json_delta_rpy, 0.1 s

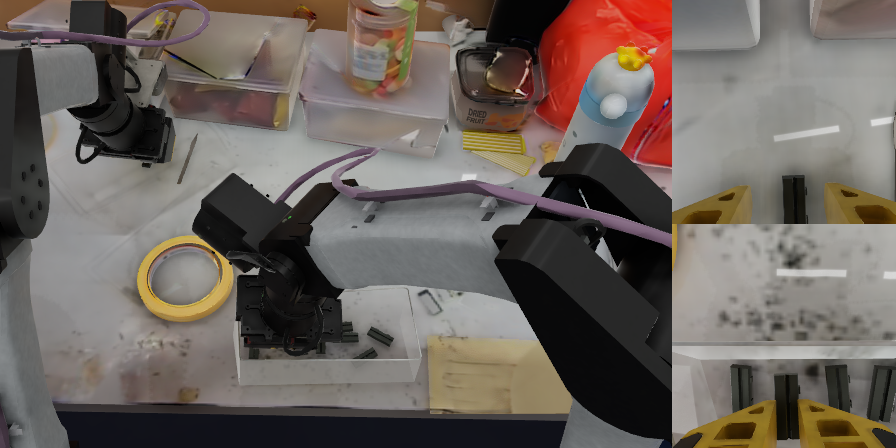R 211 41 34, 15 16 -98, 5 -99 -15, 9. L 489 229 19, 41 -6 -91, -15 -99 0, 33. Camera -119 -1 707, 58 -2 -82, -2 -100 2

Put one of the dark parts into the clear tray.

{"right": {"position": {"x": 0.5, "y": 0.3, "z": -1.2}, "grip": 0.00}, "left": {"position": {"x": -0.1, "y": 0.0, "z": -0.7}, "rotation": {"roll": 0.0, "pitch": -0.3, "yaw": 0.0}, "grip": 0.22}}
